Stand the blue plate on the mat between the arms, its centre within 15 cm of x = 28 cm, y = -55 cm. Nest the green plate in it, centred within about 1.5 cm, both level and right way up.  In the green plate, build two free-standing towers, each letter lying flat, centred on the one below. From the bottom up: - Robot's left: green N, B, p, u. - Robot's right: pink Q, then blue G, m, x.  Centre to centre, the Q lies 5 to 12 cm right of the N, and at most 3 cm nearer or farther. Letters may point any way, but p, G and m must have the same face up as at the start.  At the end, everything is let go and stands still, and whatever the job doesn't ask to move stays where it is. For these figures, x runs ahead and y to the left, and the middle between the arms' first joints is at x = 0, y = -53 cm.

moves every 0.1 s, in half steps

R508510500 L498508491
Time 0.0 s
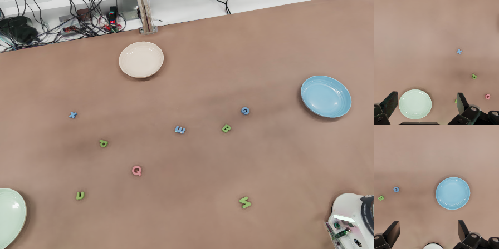C568 R608577371504599486597500525084e629522266 L342574314505600503596494529084e372520201

R515522497500500502500 L493516484
R538552494501500506492 L484538460501500496494
R559580493502500511492 L477556439503500495494
R584612484502500517480 L466582406504502491486
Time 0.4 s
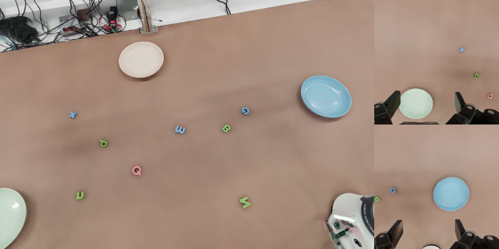C568 R613585373503599486597501525076e630522265 L340581311506600502595494529078e372520198

R598632473503502523488 L463598379507504487492
R603642461504502528475 L465608363508504483483
R602644457506502530486 L469612356510504482490
R598642456505502532472 L472612357513504480479
